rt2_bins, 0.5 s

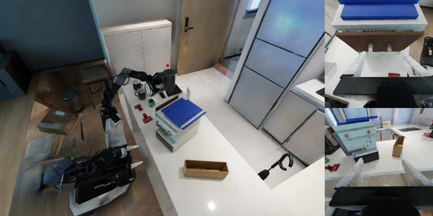R 126 -338 195, 100 0 -6, 0 -100 -10, 101. L 425 18 253, 25 -81 -52, -95 -30 1, 96. Camera 87 -825 1055, 27 66 -70, 93 -38 0

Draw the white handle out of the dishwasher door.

0 128 128 128 128 128 128 0 128 130 127 131 129 127 12
